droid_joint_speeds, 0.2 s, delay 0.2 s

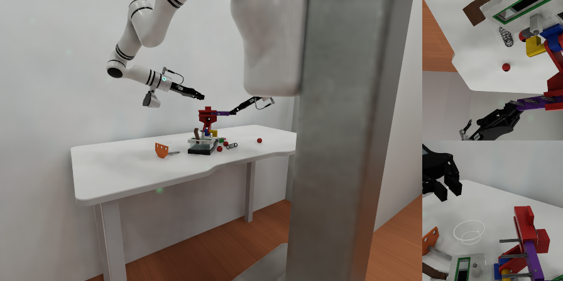R joints -18 99 -123 -113 54 25 -32, 301 -88 161, 62 57 -53, 64 -77 -8, 16. L joints -52 -93 -48 -14 -149 97 120, 327 69 230, -15 -93 -34, 99 -13 -9, 16. Camera -428 576 273, 78 -58 -24, -60 -80 0

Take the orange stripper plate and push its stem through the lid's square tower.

[0.06, 0.10, 0.05, 0.02, -0.09, 0.10, 0.07, 0.96, 0.00, 0.00, 0.00, 0.00, 0.00, 0.00, 0.00, 0.76]
